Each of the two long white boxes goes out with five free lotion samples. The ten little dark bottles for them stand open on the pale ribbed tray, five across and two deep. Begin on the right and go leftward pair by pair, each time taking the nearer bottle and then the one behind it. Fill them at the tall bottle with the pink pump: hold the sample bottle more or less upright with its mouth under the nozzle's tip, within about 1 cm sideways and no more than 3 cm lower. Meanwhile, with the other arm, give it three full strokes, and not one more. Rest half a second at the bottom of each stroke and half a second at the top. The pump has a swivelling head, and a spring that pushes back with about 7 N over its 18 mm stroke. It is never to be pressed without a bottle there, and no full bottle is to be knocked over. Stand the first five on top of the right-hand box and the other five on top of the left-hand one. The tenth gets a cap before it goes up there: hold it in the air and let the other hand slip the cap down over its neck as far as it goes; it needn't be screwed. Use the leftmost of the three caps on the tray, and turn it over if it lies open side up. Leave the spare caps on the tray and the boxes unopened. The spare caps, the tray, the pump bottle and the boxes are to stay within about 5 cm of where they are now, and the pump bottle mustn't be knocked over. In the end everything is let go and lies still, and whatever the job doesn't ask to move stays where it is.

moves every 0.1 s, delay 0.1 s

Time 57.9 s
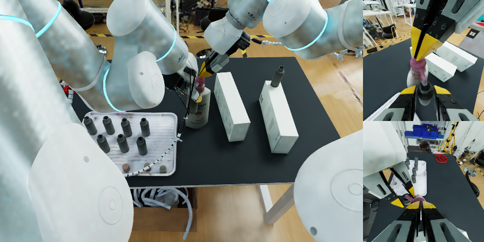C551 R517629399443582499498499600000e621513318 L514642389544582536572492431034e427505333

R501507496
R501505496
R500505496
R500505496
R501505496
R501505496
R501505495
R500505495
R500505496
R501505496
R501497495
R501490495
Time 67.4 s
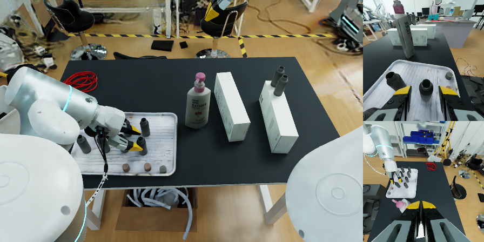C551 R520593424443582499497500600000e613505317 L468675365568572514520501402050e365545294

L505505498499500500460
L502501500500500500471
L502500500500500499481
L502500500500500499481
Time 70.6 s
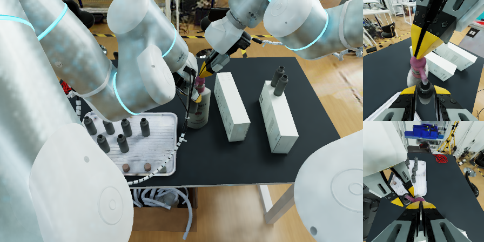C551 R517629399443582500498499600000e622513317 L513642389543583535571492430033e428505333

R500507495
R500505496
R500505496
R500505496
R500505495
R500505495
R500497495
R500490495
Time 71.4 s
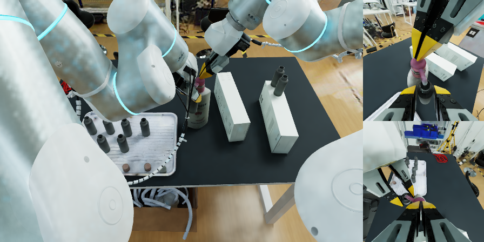C551 R517630399443582499497499600000e622513317 L513642389543583535571492430033e428505333

R500485499
R500485502
R500492501
R500497500
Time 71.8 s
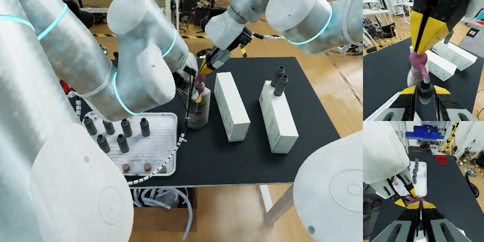C551 R517624399443582499497499600000e622511315 L513642389543583535571492430033e428505333

hold
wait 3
R500509498
R500518497
R500519495
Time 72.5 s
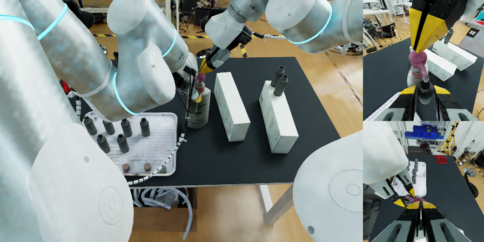C551 R517627399443582500498499600000e622512316 L513642389543583535571492430033e428505333

R499515494
R500511495
R500510495
R500507495
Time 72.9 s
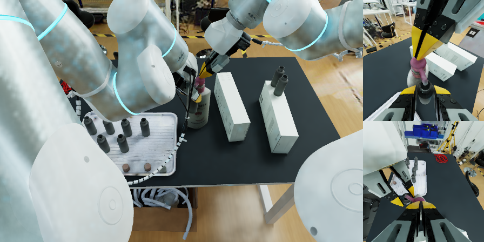C551 R517630399443582500498499600000e622513317 L513642389543583535571492430033e428505333

R500506496
R500505496
R500505496
R500505496
R500505496
R500497496
R500490496
R500485499
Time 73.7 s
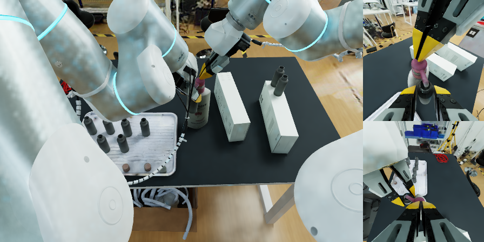C551 R517628398443582499497500600000e622513317 L513642389543583535571492430033e428505333

R499485502
R500492501
R500498501
hold
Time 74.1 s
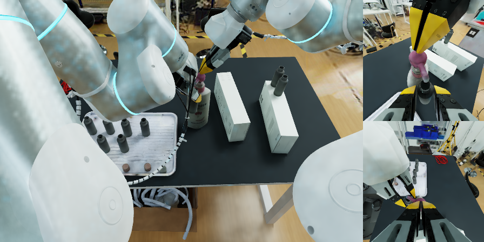C551 R517624399443582499497500600000e622511315 L513642389543583535571492430033e428505333

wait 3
R500509498
R500518496
R500518495
R500515495
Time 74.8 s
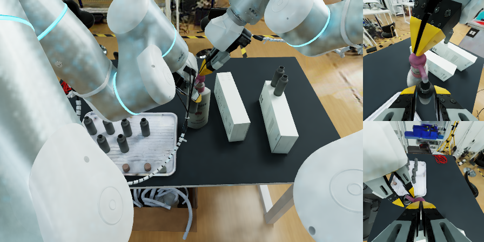C551 R517628399443582499498499600000e622512317 L513642389543583535571492430033e428505333

R500510496
R500508496
R500506497
R500505497
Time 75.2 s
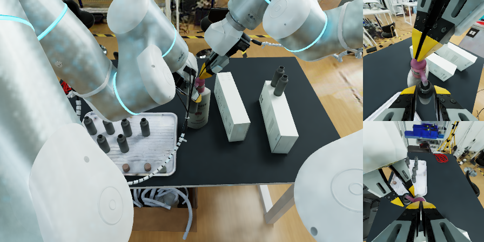C551 R517630399443582499498499600000e622513318 L513642389543583535571492430033e428505333

R500505496
R500505496
R500504496
R500504496
R500505496
R500505496
R500504495
R500504495
R500497495
R500489495
R500484499
R500484503
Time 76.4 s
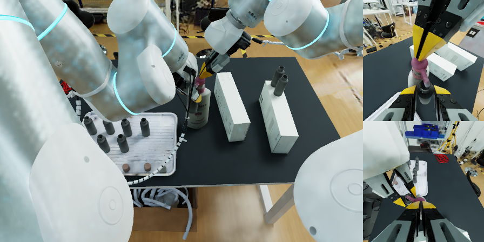C551 R517626398443582498497500600000e622512316 L513642389543583535571492430033e428505333

R500492502
R500497501
hold
hold
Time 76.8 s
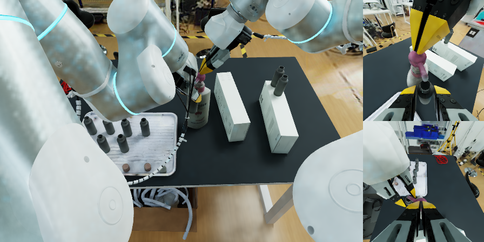C551 R517624398443582498497501600000e621510314 L513641390543582538572494431033e429507335

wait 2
R501483504 L504498485504499498490
R501467507 L507497470508498497490
R503452529 L536506465508498496490
R506448544 L561511475509498496490e561546558
R507448554 L580512489506504497490
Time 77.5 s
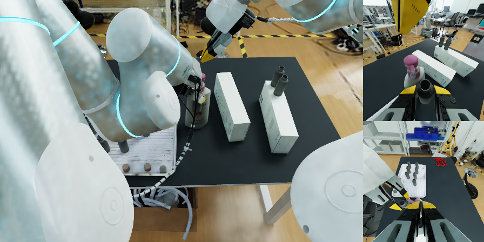C551 R518609406443582497497501600000e619507313 L520638387541573555577503437033e435515344

R506451554 L591512492500508496490
R504464542 L592503505499508495490e529569543
R503474531 L592500509498509495490e529570536
R501489514 L592498513498508494490
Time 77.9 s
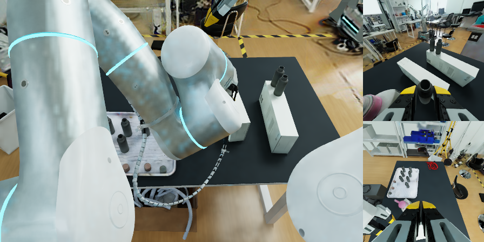C551 R520593423443582499497500600000e614505316 L552643391547573550568506427033e454542362

R500497506 L589498516498506494490
R499501500 L585501518498505495490e543594520
L585503517496505494490
L575511514495503494490
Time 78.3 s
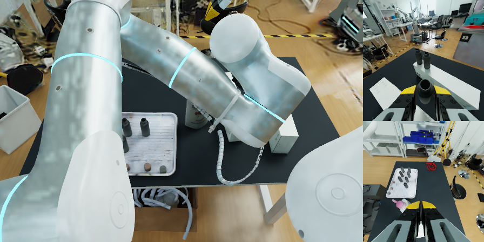C551 R520593424443582499497500600000e613505317 L580641401552571547559510420033e469572368

L565517511493501493490
L546523501492499494490e538546486
L526523498494498498490e522512492
L506522500499501503490
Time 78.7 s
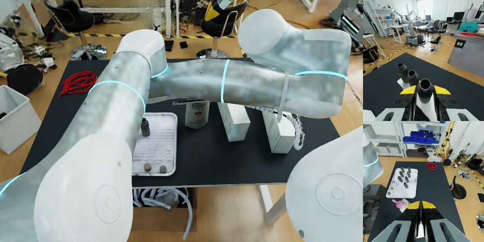C551 R520593424443582499497500600000e613505317 L596645404557570543560501420033e481593366

L502520500
L501511499
L500505499
L500502499
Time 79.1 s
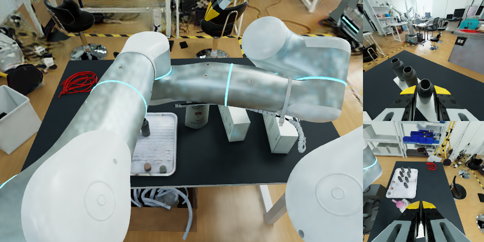C551 R520593424443582499497500600000e613505317 L596649404556571542559501419033e482594365

L500502499
L500502498
L500502498
L500502499
L500502499
L500502499
L500502499
L500501499500500500515
L500501499500500500515
L500501499500500500511
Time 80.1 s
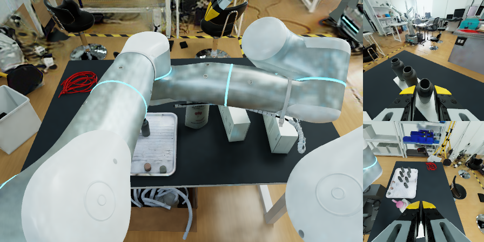C551 R520593424443582499497500600000e613505317 L596650404556571542559502419045e482594365

hold
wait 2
L488493492
L475486483
L455482477
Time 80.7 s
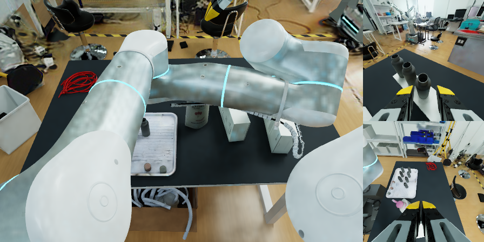C551 R520593424443582499497500600000e613505317 L592650399556572541561499420046e476586366

L441478476503502500500e439412510
L425484480506503503500
L415496480504501503500e434423492
L405511481504502507511e437442487
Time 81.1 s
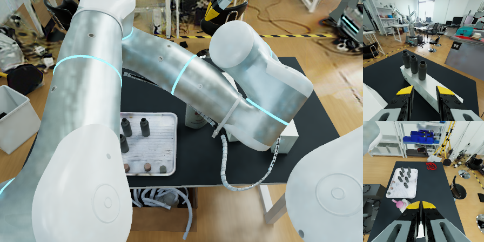C551 R520593424443582499497500600000e613505317 L573643389560568542560497420046e456562368

L412511480501500505511
L410516480500499505506
L412513483501499504500
L410516488500500504500
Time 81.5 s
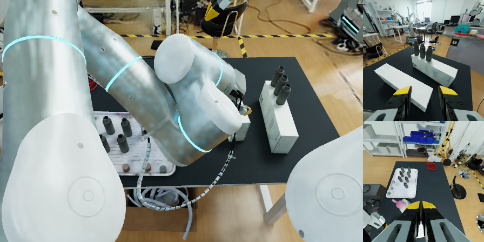C551 R520593424443582499497500600000e613505317 L545644380561567542558499418057e433547361

L409518492499501504500
L406519501499503504500
L406518506499506504500
L404517517500506504500
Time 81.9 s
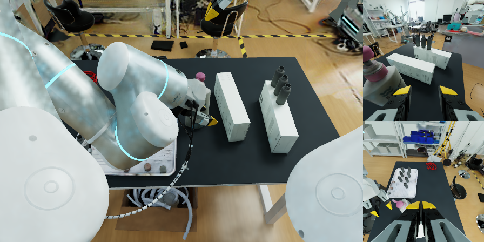C551 R520593424443582499497500600000e613505317 L515650374565570530542499409057e400540340

L406514525500505503500
L407512529501504502500
L409510531502505501500
L412510527501505501500
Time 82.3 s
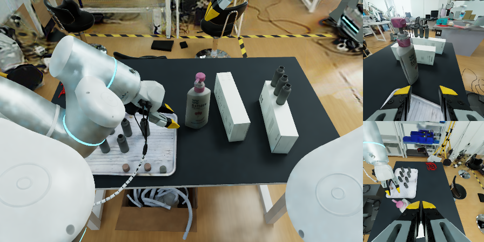C551 R520593424443582499497500600000e613505317 L487657378568571517526498403057e376537312

L413511527502504502500e473499436
L430508522502503502500e482502455
L445508519502501501500
L470503512
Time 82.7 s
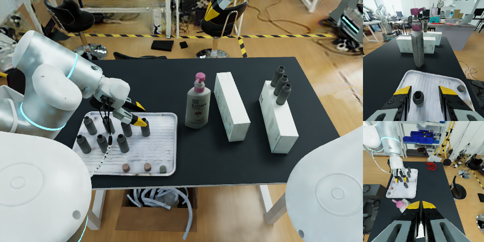C551 R520593424443582499497500600000e613505317 L466660383569572513518500402057e369537297

L486501506
L497500502
hold
hold
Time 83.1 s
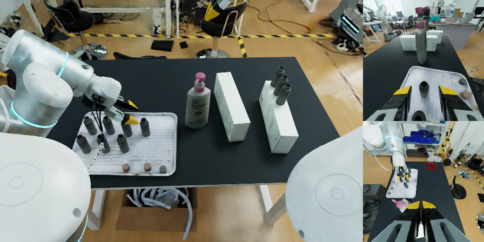C551 R520593424443582499497500600000e613505317 L462661386567572517523501403057e368540296

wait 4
L504512502500493500500
L509525503500486500500
L520533493498490499500
L525532490497494499500
L520527495498498500500
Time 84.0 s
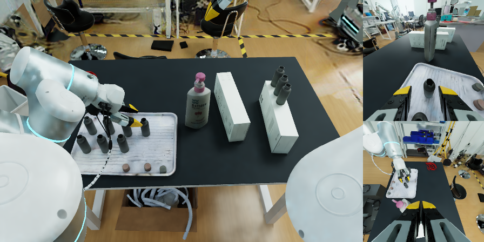C551 R520593424443582499497500600000e613505317 L465670388564572527538502407057e367547302

L519523496
L510514499499501500460
L505506499499501500460
L501501499500501500471
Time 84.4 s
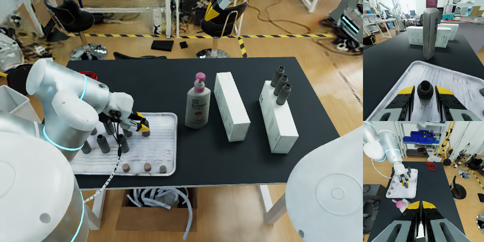C551 R520593424443582499497500600000e613505317 L469675387565572526537500407034e368553308

L500500500500500500481
L500500500500500500481
L500500500500500500481
R499509490 L510489499
R498518480 L520478499
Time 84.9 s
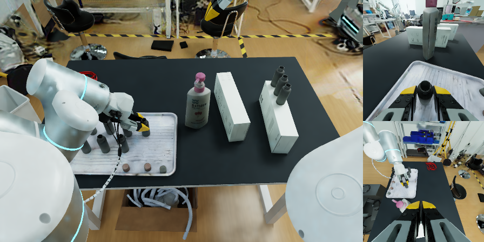C551 R519595422443582499497499600000e615505316 L470673387564572526538500407034e370550310

R496531463 L538463498
R496537455 L551454496
R495537454 L561453495497494502490
R496534459 L565456494494486504490
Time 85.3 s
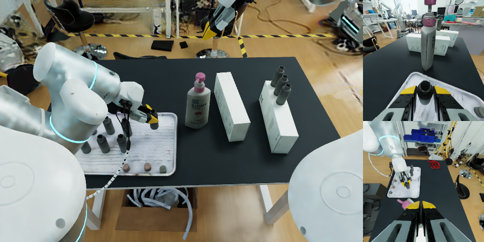C551 R518608407443582499497499600000e618507313 L484657389558575532550498414034e385534320

R497527471 L575461487492486505490
R499524479 L578464484491485505490
R499523487 L567469488494489504490
R499525489 L556472492496493503490e579451502
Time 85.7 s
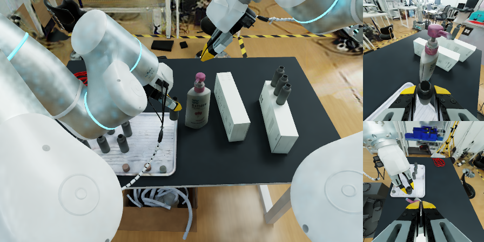C551 R517617400443582499497499600000e621509312 L505646385545583535571491430034e413513332

R499525492 L538481504
R499524495 L519487519502502501490
R499514498 L508493516
R499506498 L503496507
